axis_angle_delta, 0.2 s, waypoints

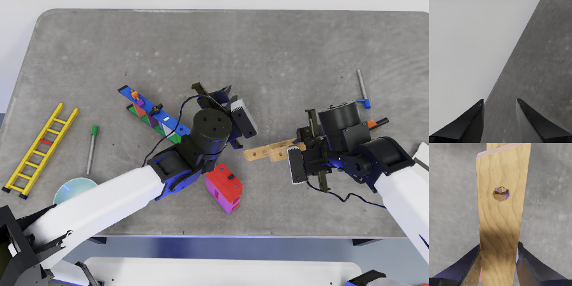R 302 -166 175, 41 27 -87, 87 19 46, 26. L 387 -10 262, 91 -31 -29, -41 -48 -77, 25. Camera 13 15 839, 41 1 -91, 2 -100 0

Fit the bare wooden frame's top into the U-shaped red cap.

right position: 0.5 0.0 -1.0; rotation: -0.61 -0.13 0.78 16.0; gripper: 0.0
left position: 0.0 1.0 -2.0; rotation: 0.83 0.31 -0.47 14.7; gripper: 2.6
